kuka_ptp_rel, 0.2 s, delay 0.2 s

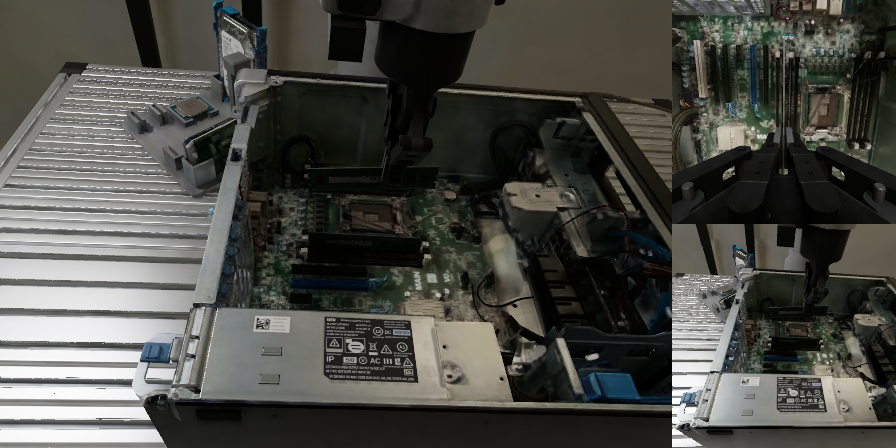R joints 39 -12 -16 -156 -7 144 46, 360 159 170, 1 -1 -100, -88 -48 0, 2. Camera 722 256 465, -64 -27 -72, -46 88 8

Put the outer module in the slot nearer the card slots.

PTP_REL {A1 0.17, A2 3.05, A3 0.23, A4 -0.04, A5 1.83, A6 3.00, A7 -1.19}
GRIP(0.5)
